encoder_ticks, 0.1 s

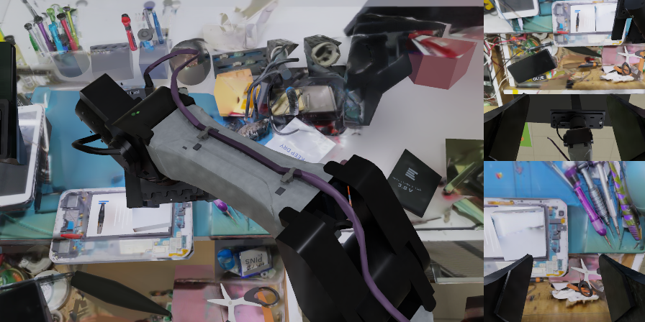R joints 48 132 114 -56 20 40, 355 107 75, 43 -3 -90, 6 -100 7, 75. L joints 11 85 110 -88 4 9, 268 273 323, 47 1 -88, 0 -100 -1, 87. Camera -5 -1 721, 54 3 -84, 0 -100 -3
2595,3545,3346,1407,2274,2508,75,2172,3010,3299,1047,2099,2155,87

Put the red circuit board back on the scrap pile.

2557,3447,3239,1471,2249,2470,76,2172,3010,3299,1047,2099,2155,87
